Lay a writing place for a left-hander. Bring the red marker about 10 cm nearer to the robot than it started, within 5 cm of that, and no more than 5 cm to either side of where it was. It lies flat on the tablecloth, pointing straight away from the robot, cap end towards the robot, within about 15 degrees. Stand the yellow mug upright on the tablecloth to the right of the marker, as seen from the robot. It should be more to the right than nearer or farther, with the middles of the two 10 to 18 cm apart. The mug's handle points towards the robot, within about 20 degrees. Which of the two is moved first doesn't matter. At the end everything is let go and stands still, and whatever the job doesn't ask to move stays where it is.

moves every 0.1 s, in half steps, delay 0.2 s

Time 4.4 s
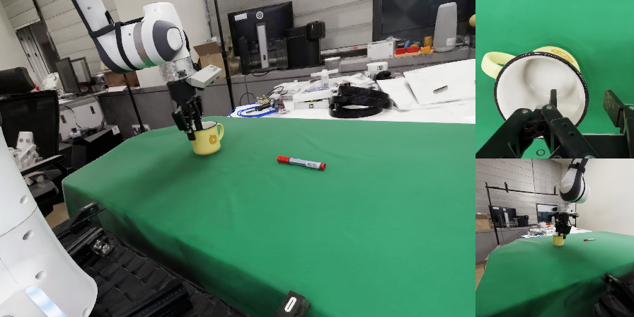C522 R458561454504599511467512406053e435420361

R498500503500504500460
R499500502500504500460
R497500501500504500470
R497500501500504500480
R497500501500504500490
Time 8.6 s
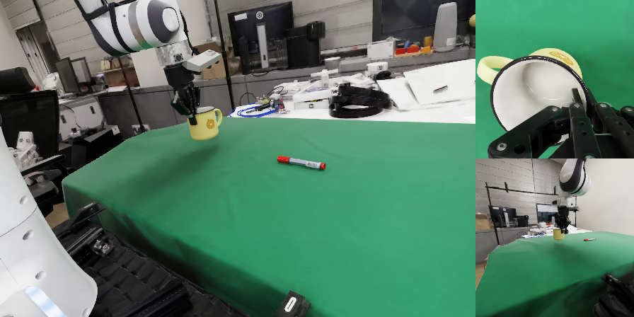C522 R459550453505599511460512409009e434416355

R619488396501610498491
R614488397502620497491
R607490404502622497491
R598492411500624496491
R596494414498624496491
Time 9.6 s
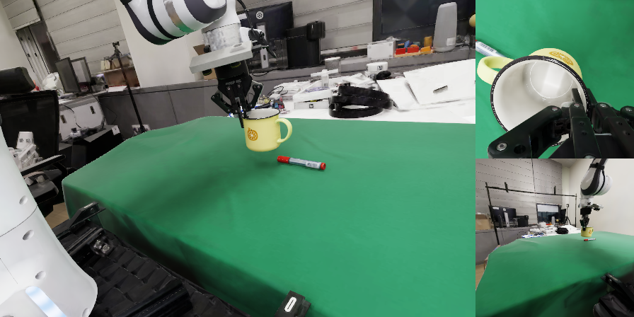C522 R498549419509600497405509531009e438412345

R608498424496626495491
R617500421497626498491
R627504417497626498491
R640510407494622498491
R649512401494618498491
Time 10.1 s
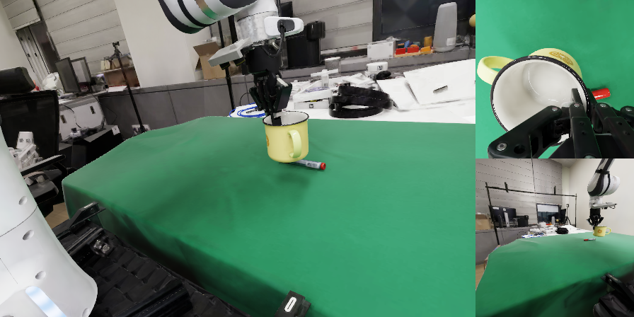C522 R515547401504600491459509591009e441412343

R643530407492586497491
R635544416492556497491
R603564443491528499491
R578576464491512499491
R551572487492502497491
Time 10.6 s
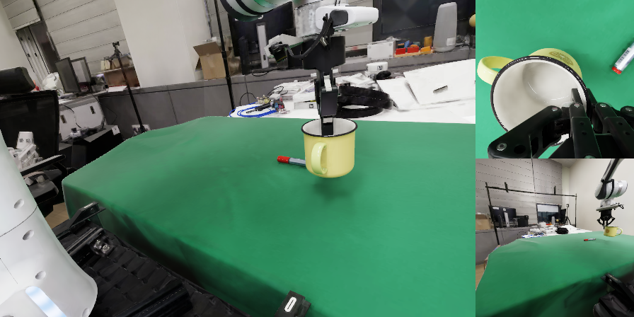C522 R537550382497600491519509598009e450416346

R538564503495496497491
R531550508496494495491
R531540508498494496491
R530528505498494496491
R529520502498494496491
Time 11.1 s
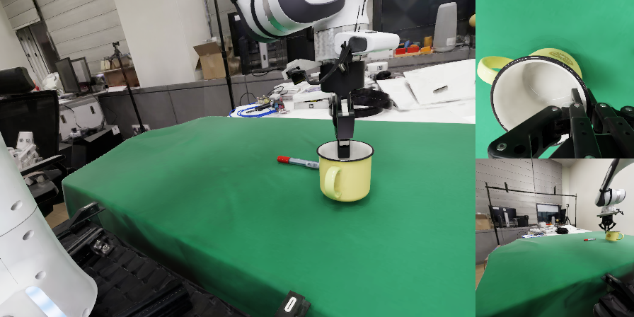C522 R541560378495599489524512596009e456422352

R529514502498492496540
R529512502498492496540
R527512503498494496540
R523514501498494496534
R522516500498494496525
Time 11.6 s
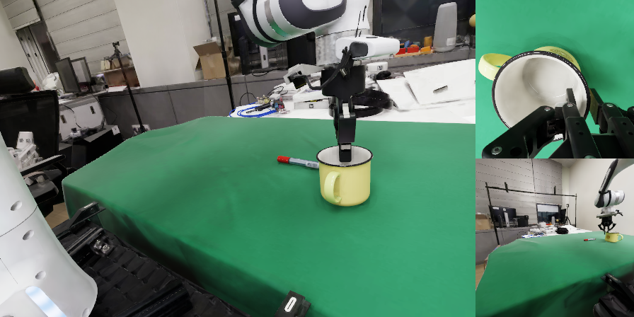C522 R542561379496599489524512596025e457423353

R520516499497494498515
R520516499497494498506
R520516499497494498500
R520516499497494498500
R520516499497494498500
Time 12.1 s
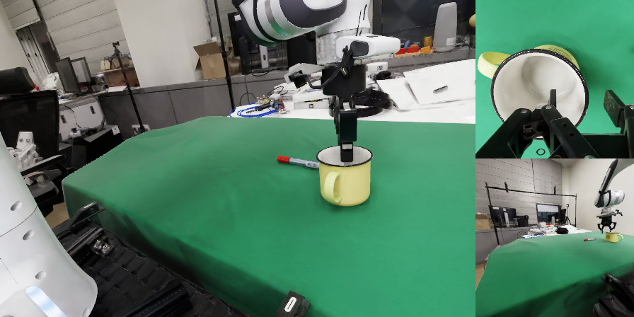C522 R543561379496599489524512596054e457423353

R518516497497494498500
R516514498
R511510498
R508506498
R507502500
R504500500
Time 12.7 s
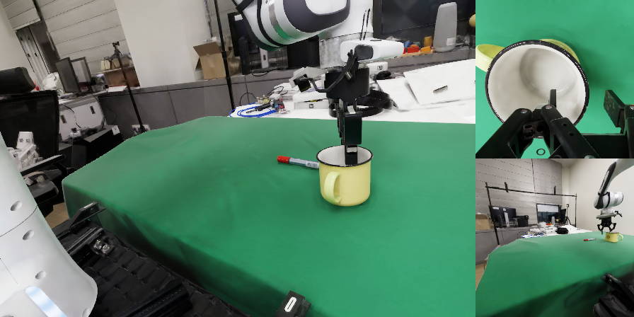C522 R544563379496599488522513597054e458425355

R504500500
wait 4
R503486502
R503470502
R500430512501504498500
R494392517503508499500
R462392559506528499505
R432406594508546498505
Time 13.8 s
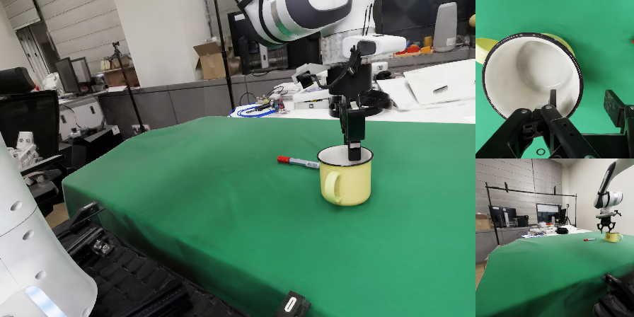C522 R546560381498599489522511597054e457424355

R404452624508560498500
R388494637509568497500
R394546617508566498500
R412582593508562495500
R447600549505546496500
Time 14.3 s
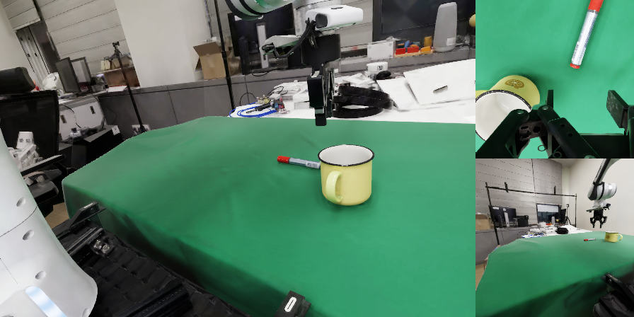C522 R536548402498600497549504587059e450420354

R473604516502532497500
R492584497499520497500
R498560492498514499500
R499530494500510500500
R497510501502508501500
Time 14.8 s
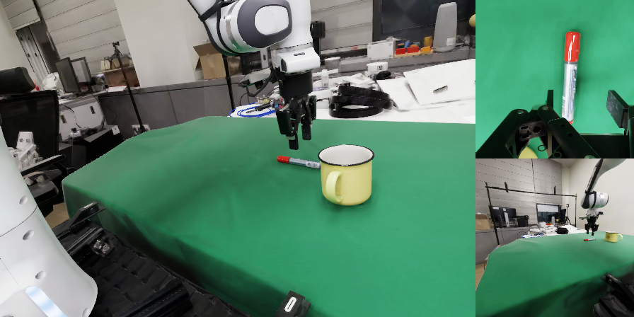C522 R527565411500600500566500575059e449426363

R498498503502506501500
R498494506
R497496505
R495496504
R493498503
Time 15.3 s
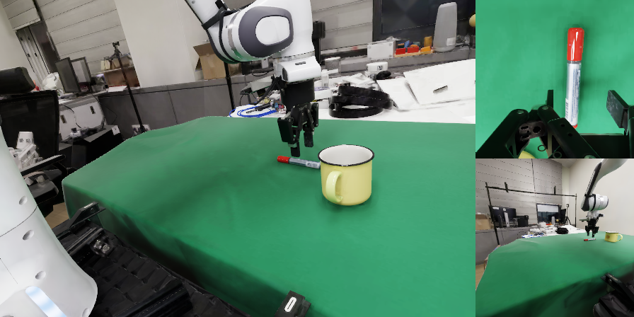C522 R528568410500600499568500574059e450428364

R493498503
R493498503
R493498503
R493498503
R493496503
R494496501
R497496501
R497496501
R497496501
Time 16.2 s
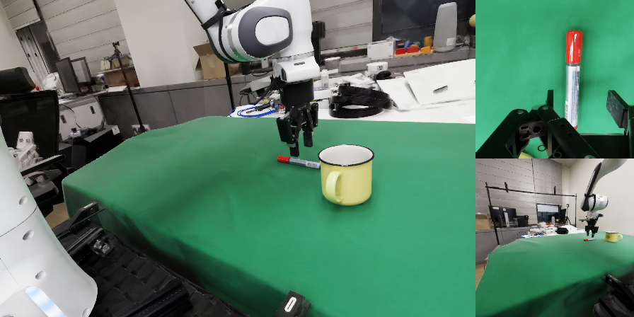C522 R527568411500600500569500573059e450428364

R497496501
R497496501
R497496501
R497496498
R497496498
R497496498
R491508496
R485518493
R485534493
R488550490500498500500
R495552490
R499548490
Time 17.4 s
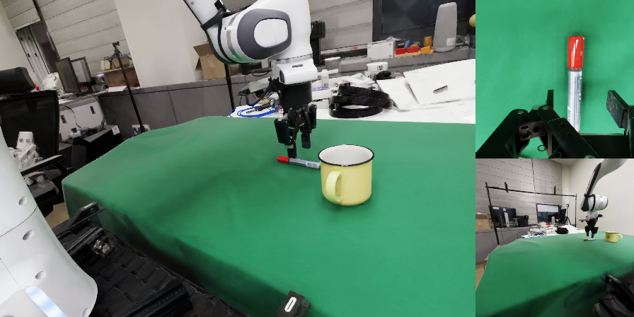C522 R526570411499600500570501572059e450428365

R504536491499494497460
R506522494499494497460
R508514495500494496460
R507510497500494496460
R507510497500494496464
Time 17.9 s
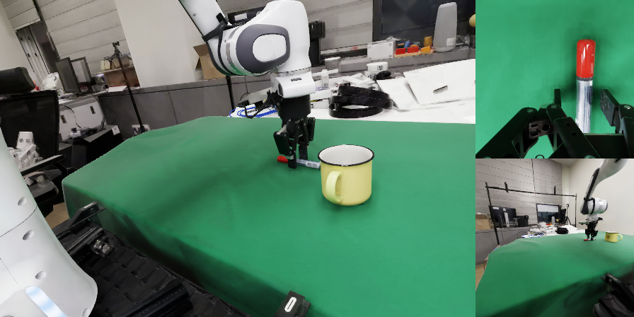C522 R524575411498600500570501571041e452430366

R505510496499494497474
R506512494499496497483
R506512494499496497484
R506500494499496497484
R506488494
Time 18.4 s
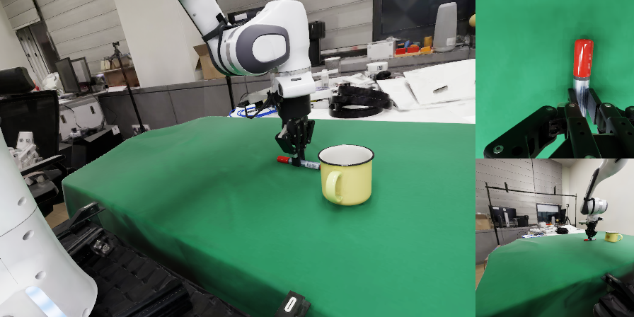C522 R525575411499600500570501572016e451430366

R506466494
R504446493
R502442494
R495448490497494501490
R493466486496494500490
R490482482496494500490
R490492479494496498490
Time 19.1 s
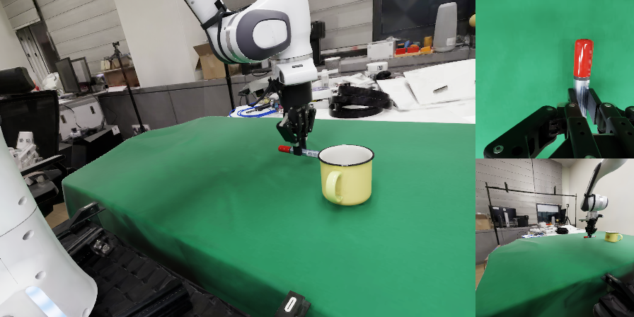C522 R527568413500600502570498572016e450427364

R490498479493496500490
R491498480494496498490
R493496481494496498490
R493496481494496498490
R493496481494496498490
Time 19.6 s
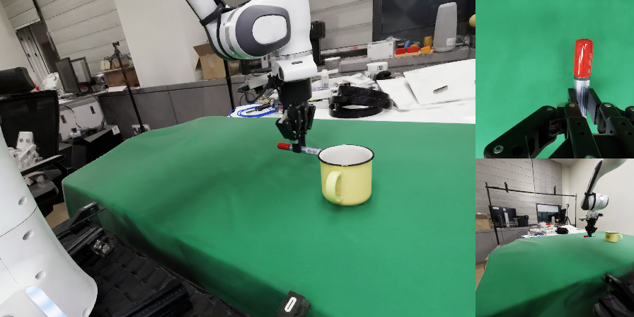C522 R526567412499600503570499572016e449426363

R493496481494496498490
R493496481494496498490
R494496484496496500490
R494494491
R496496495
R499496497
hold
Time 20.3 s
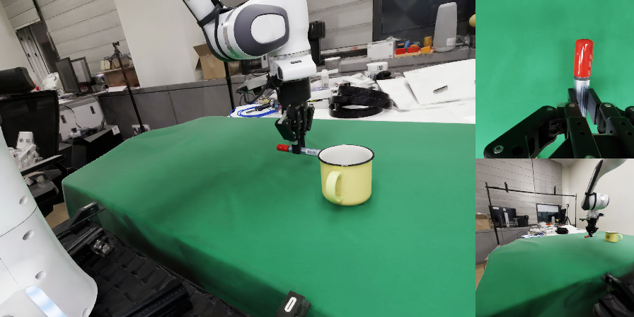C522 R526567410500600500568500573016e449426363

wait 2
R494498491498490499490
R490498486498480499490
R481498474500452500490
R475496465502428501490
R471496460503404499490
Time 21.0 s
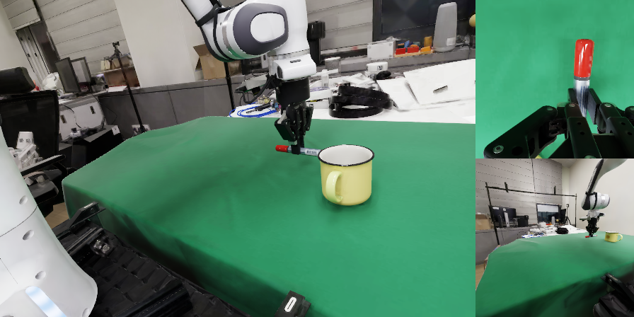C522 R525567409500600499564501577016e448425362

R470494457506388499490
R469494459506380499490
R469494459506376499490
R471494460506374499490
R471496460506372499490
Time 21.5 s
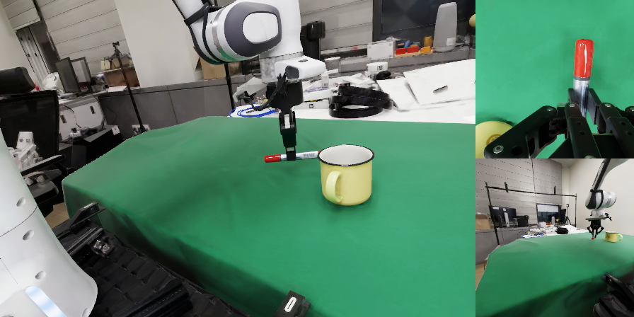C522 R519567401499600497508503600016e449421356

R473502461506380499490
R474508462506388499490
R482522469507412497490
R486534477507432497490
R494540487507456497490
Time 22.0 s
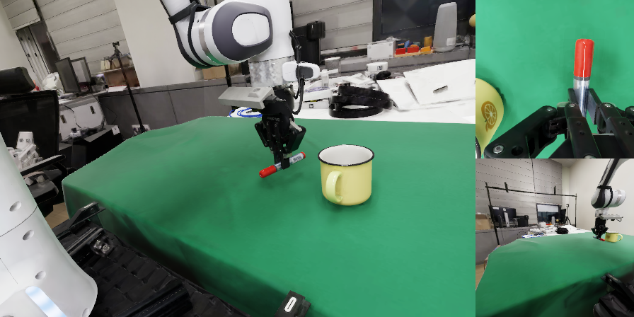C522 R512568393499600497438501578016e450417349

R500542496504474498490
R509540504504488498490
R513540509504494498490
R515532510505496496490
R517526511505496496490
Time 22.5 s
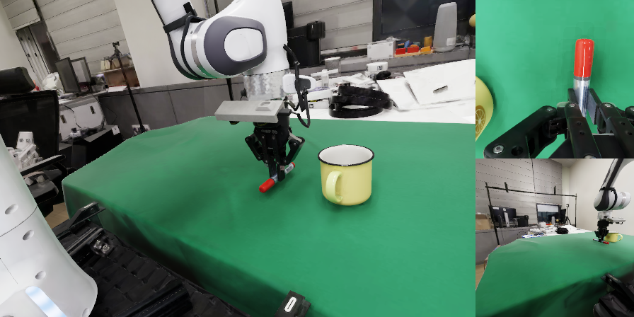C522 R509572389498600498422500562016e452418348

R517520511505498496526
R517516511504498498526
R517514511504498498525
R517514511504498498516
R517498511504498498507
